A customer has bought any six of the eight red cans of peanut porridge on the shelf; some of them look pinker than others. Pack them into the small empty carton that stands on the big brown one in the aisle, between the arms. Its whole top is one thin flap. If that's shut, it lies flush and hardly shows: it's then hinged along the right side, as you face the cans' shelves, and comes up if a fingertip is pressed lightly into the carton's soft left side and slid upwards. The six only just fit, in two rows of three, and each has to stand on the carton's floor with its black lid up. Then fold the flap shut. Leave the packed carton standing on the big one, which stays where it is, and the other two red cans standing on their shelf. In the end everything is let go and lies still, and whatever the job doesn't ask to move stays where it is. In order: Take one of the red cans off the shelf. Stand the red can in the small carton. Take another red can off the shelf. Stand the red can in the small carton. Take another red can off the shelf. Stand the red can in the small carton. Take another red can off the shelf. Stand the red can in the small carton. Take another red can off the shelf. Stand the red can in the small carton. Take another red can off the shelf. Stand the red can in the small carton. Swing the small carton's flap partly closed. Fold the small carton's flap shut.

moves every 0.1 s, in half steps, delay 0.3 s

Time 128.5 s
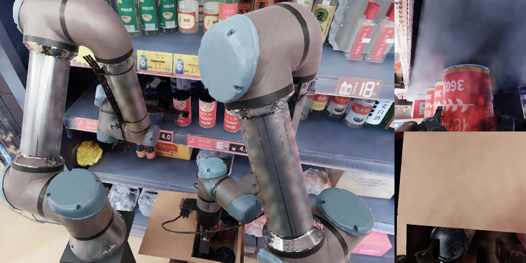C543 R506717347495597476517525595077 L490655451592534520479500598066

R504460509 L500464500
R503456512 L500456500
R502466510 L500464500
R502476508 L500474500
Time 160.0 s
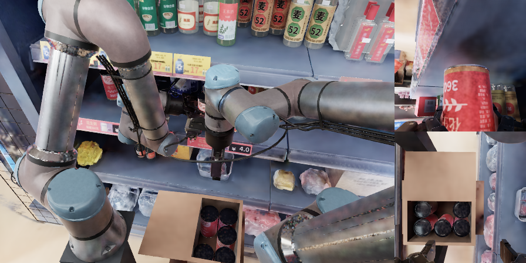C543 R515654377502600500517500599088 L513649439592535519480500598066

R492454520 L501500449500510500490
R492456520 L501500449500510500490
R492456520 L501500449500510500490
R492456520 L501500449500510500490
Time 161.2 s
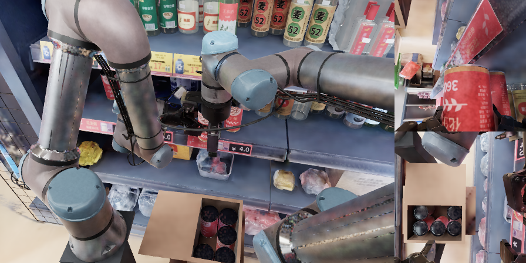C543 R512639385501600500517500599088 L513649421593535508492501600066

R492458520 L501500449500510500490
R492460518 L501500449500510500490
R495470513 L501500449500510500490
R496480509 L501500449500510500490
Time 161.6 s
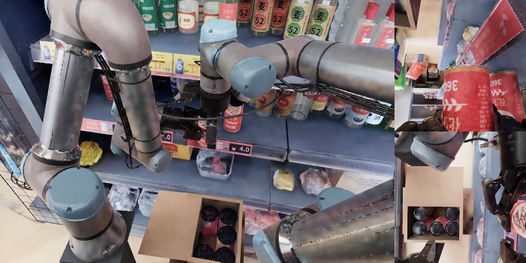C543 R511633387501600500517500599088 L513649415594535504496501600066

R499488504 L501500449500510500490
R500494502 L501500449500510500490
L501500449500510500490
L501500449500510500490
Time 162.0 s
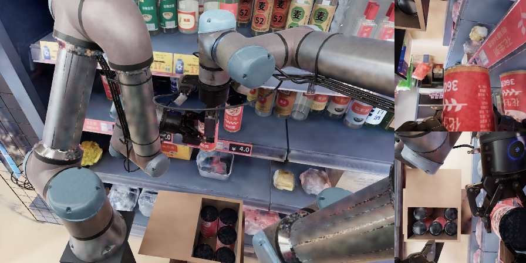C543 R510630389501600500517500599088 L514649409594535500500501600066

L501500451500510500490
L502502452500510500490
L501502461500508500490
L500502465500506500490
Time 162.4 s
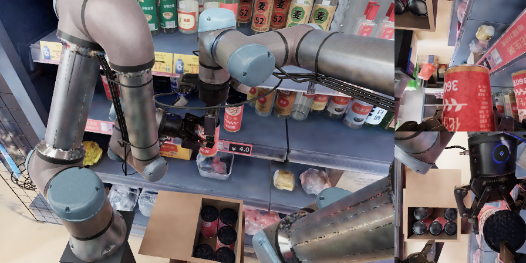C543 R510629389501600500517500599088 L514649403594535496504500600066

L501502467500506500490
L501502467
L501504469500506500490
L500504471
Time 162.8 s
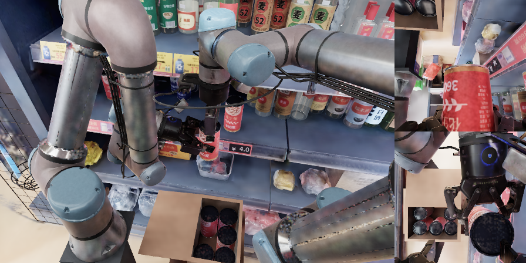C543 R510629389501600500517500599088 L514649398594535493507500600066

L500504473
L501504475500504500490
L500502480
L500500482498504500490
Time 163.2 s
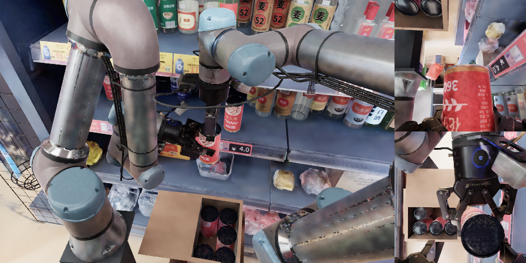C543 R510629389501600500517500599088 L514649395593534491509500600066

L498498484
L499498486
L499496486
L499496488500504500490
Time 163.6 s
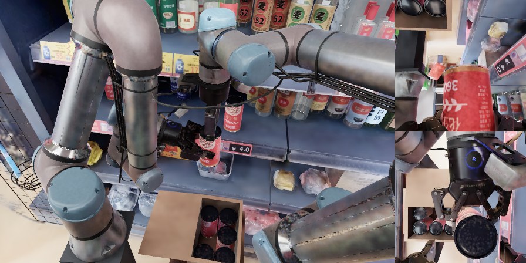C543 R510629389501600500517500599088 L514649392593534490511500599066

L499494488
L500494490
L500496490
L500496492
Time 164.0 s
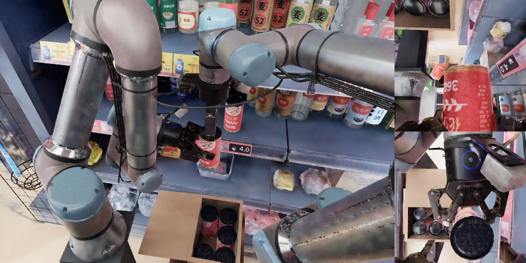C543 R510629389501600500517500599088 L514648391593534489512500599066

L501494494
L501494496
L500494498
L500494498
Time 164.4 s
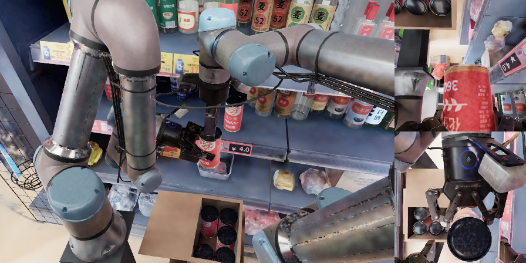C543 R510629389501600500517500599088 L514648390593534488513500599066

L500492498
L500492498
L500492498
L500494498
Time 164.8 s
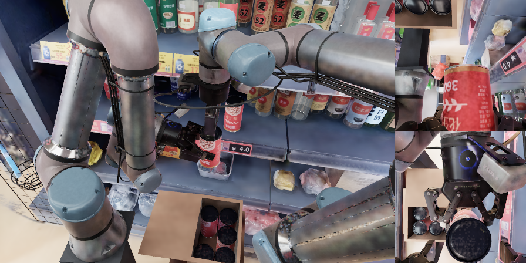C543 R510629389501600500517500599088 L514647389593534488513500599066

L500496498
hold
hold
hold
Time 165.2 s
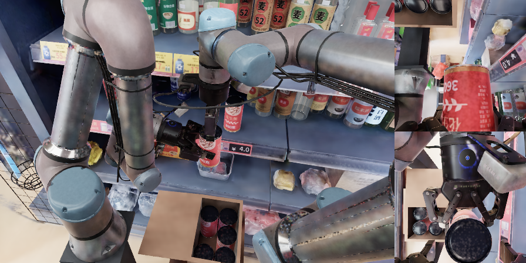C543 R510629389501600500517500599088 L514646389593534488513500599066

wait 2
R497508503
R493516504
R493522504
R495526503
R497520503
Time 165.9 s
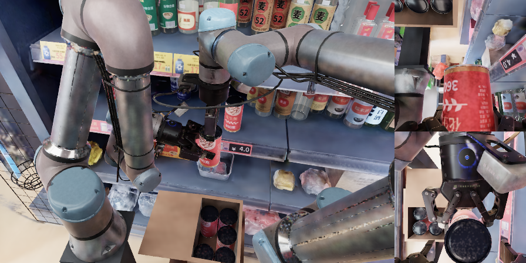C543 R510629389501600500517500599088 L514646389593534488513500599066

R498514502
R498508500500500502460
R500504500500500502460
R500502500500500502460
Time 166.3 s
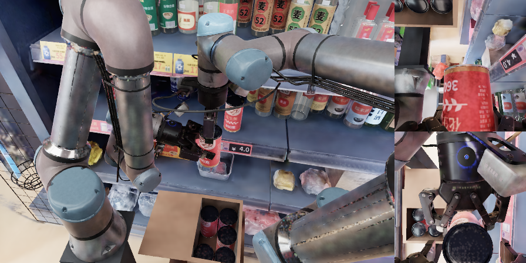C543 R509632390501600500517500599088 L514646389593534488513500599066

hold
R500498500500502500460
R500498502500502500460
R500498500500502500460 L500500500500500500522
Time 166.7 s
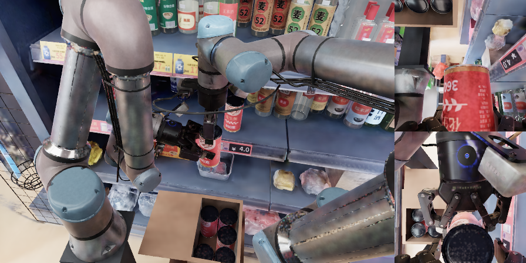C543 R509633390500600500517500599070 L514646389593534488513500599066

R500498500500500500460 L500500500500500500522
L488498503500500500522
L476496503500500500522
R512498499 L466494505500500500522
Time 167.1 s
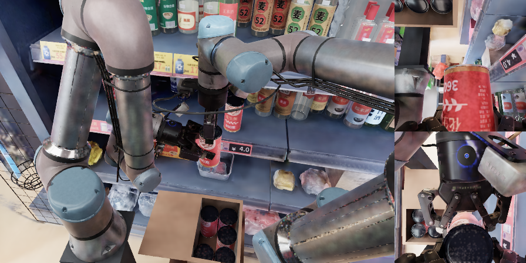C543 R509633390500600500517500599066 L514646389593534488513500599066

R524498499 L458494505500500500507
R532502495 L454492506
R539508489 L452492507
R533518482 L452492507
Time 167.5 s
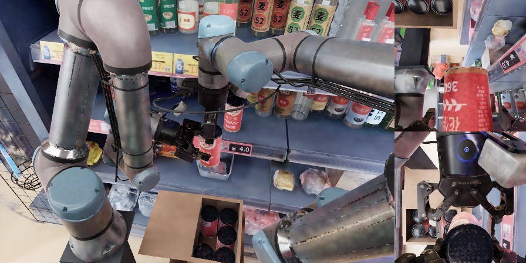C543 R510633390500600500517500599066 L512645389593534488513500599088

R525524476 L452492507
R516532470 L453494511
R508534470 L454496514500498500500
R503538467 L454498516
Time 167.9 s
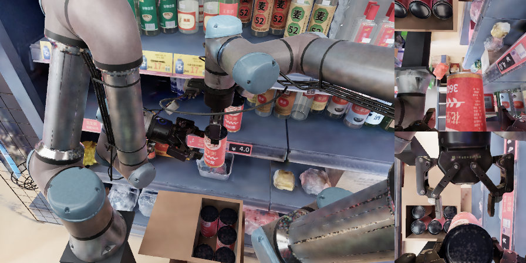C543 R513633389500600500517500599066 L507645390593534488513500599088

R498538466 L453498521500496500500
R496540466 L453498521500494500500
R496538466 L456498522
R495538466 L461498519
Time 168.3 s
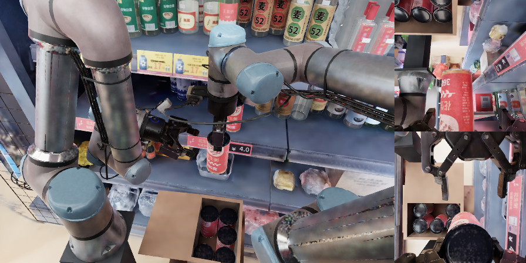C543 R515637385500600500517500599066 L501644392593534488513500599088

R495538466 L465500518500496500500
R495538466 L474500514
R493540467 L484500510
R493540467 L491500506
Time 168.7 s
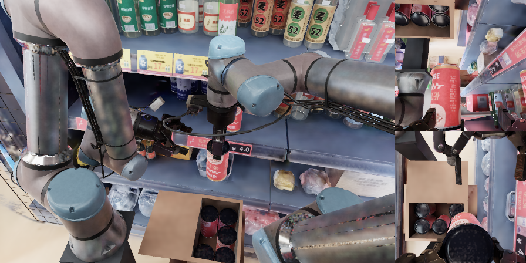C543 R515641382500600500517500599066 L496644394593534490511500599088

R493540467 L497498503
R492540465
R492540465
R492540465
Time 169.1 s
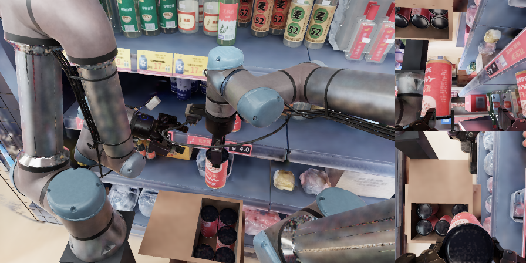C543 R514645378500600500517500599066 L493644395594534491510500600088

R493538467
R493538467
R493538467
R493540467
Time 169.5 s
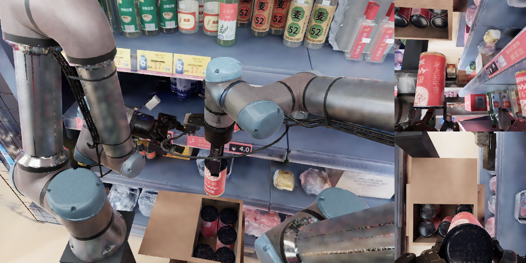C543 R513650374500600500517500599066 L493644395594534491510500600088

R493540467
R493540467
R493540467
R493540467
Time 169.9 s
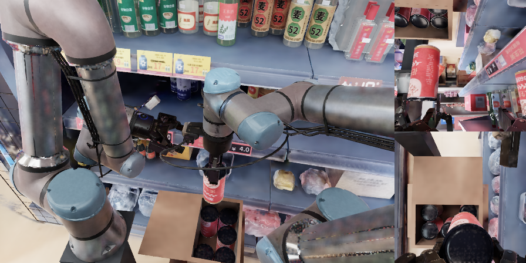C543 R512654370500600500517500599066 L493644395594534491510500600088

R493540467
R494530475
R495530477
R495528479
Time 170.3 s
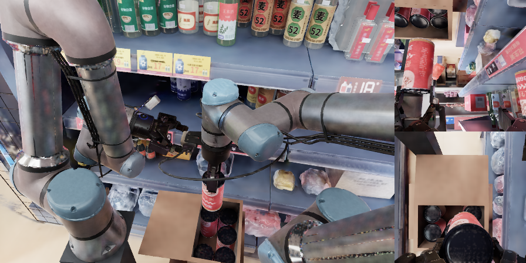C543 R511658367500600500517500599066 L493644396594534491510500600088

R495528479
R495528479
R496526480
R496524482
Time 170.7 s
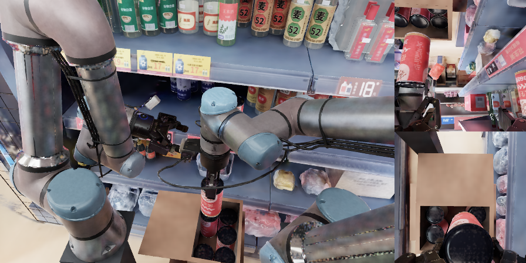C543 R510662363500600500517500599066 L493644396594534491510500600088

R498524482
R498522484
R499520486
R497518486
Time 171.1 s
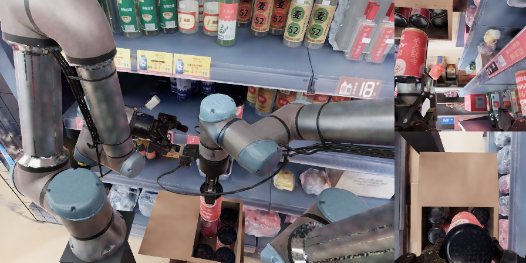C543 R510665361500600500517500599066 L493644395594534491510500600088

R497516488
R497514488
R498514490
R500512492
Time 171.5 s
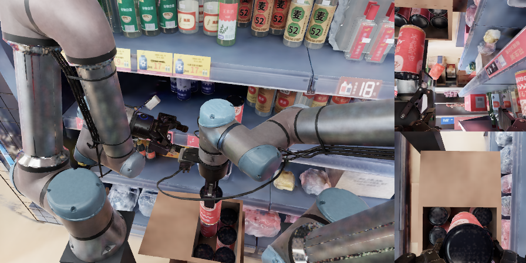C543 R509667360500600500517500599066 L493644395594534491510500600088

R500512492
R501510494
R501510494
R501510494
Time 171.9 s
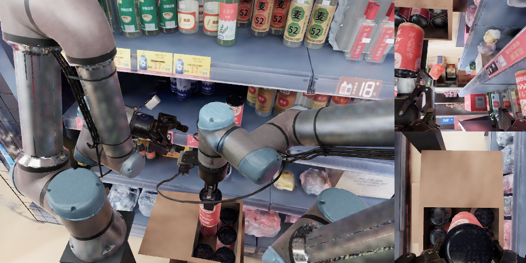C543 R509668359500600500517500599066 L493644395594534491510500600088

R499510494
R499510494
R499510494
R501510494
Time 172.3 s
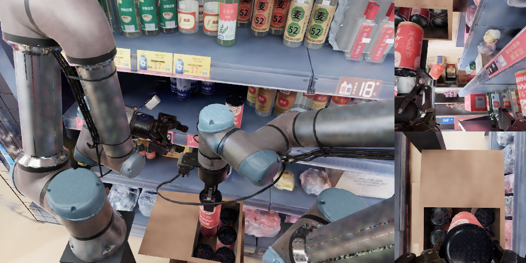C543 R509669358500600500517500599066 L493644395594534491510500600088

R501512494
R501512494
R501512496
R501510496
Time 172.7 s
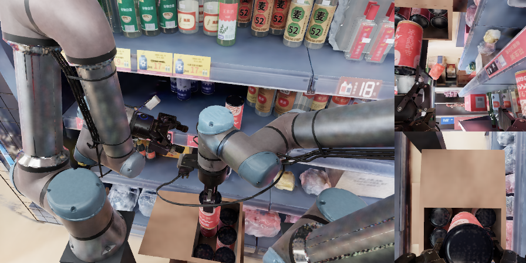C543 R509670358500600500517500599066 L493644395594534491510500600088

R501506496
R499504496
R499504496
hold
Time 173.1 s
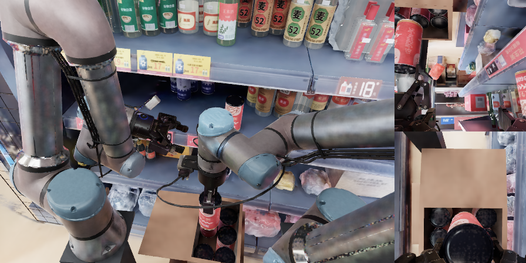C543 R509671358500600500517500599066 L493644395594534491510500600088

hold
hold
hold
hold
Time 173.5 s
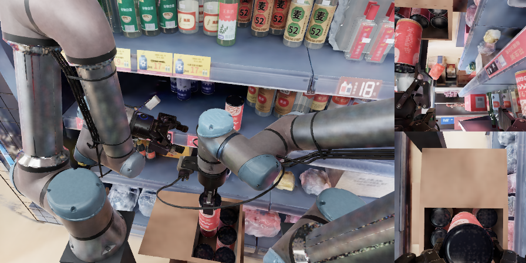C543 R509672357500600500517500599066 L493644395594534491510500600088

hold
R500510502
R500522502
R500534502
R500542502
R500546502
R500548502
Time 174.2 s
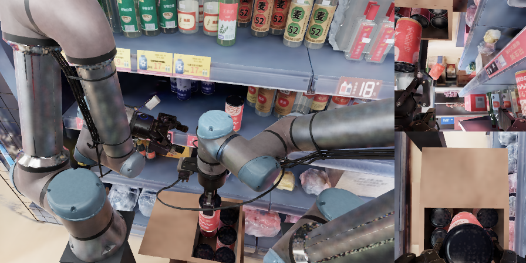C543 R509673357500600500517500599066 L493644395594534491510500600088

R498548500
R496548501
R496548501
R494548501
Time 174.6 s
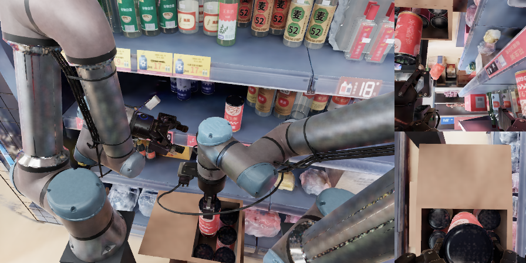C543 R509677357500600500517500599066 L493644395594534491510500600088

R494544501
R496538501
R498534500
R498530500
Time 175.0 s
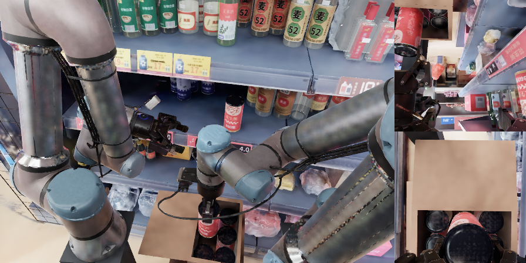C543 R508683357500600500517500599066 L493644395594534491510500600088

R500526500
R500526500
R500528500
R500530500
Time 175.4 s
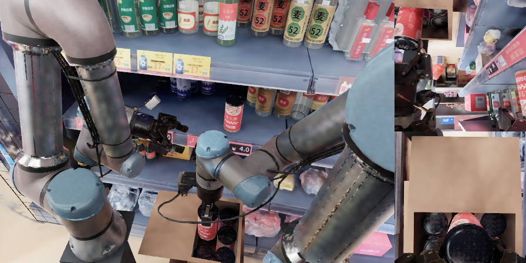C543 R508688358500600500517500599066 L493644395594534491510500600088

R500536500
R500540500
R500544500
R500548500
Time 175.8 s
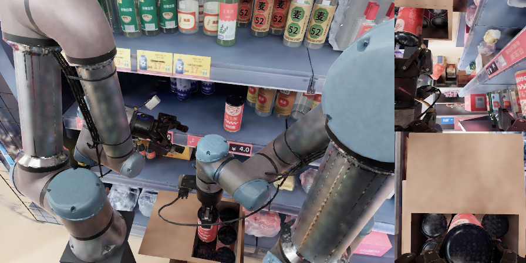C543 R508692358500600500517500599066 L493644395594534491510500600088

R500548500
R500550500
R500550500
R500548500
